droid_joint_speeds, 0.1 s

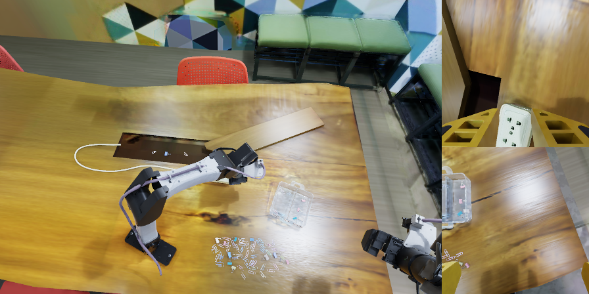R joints -13 78 99 -85 -6 -11, 276 -354 311, 46 1 -89, 0 -100 -1, 94. L joints -30 104 80 -40 -5 34, 387 106 123, 43 -14 -89, -82 -49 -31, 24. Camera -1 6 968, 46 23 -86, 45 -89 0

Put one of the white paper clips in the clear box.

[0.00, 0.00, 0.00, 0.00, 0.00, 0.00, 0.00, 0.27, -0.19, -0.24, 0.00, -0.01, 0.09, 0.74]
